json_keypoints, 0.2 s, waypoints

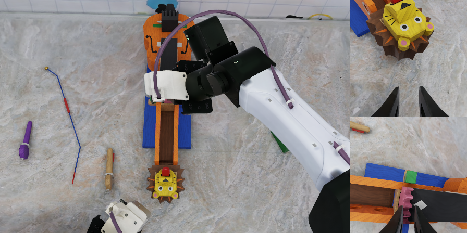R 408 2 160, 26 50 -82, 92 13 37, 12. L 164 64 91, 64 -50 -58, -62 -79 -1, 19. Camera 1 8 841, 47 -2 -88, 1 -100 2
{"right": {"points": [376.8, -58.2, 258.8, 393.6, 0.1, 154.1, 422.8, 4.1, 165.8]}, "left": {"points": [86.9, 123.6, 161.2, 151.6, 48.5, 90.9, 175.8, 79.1, 91.2]}}

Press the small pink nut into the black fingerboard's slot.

{"right": {"points": [368.7, -59.2, 269.3, 397.5, 2.9, 170.3, 415.3, 5.4, 179.0]}, "left": {"points": [86.9, 123.6, 161.2, 151.5, 48.2, 91.1, 175.9, 79.1, 91.3]}}
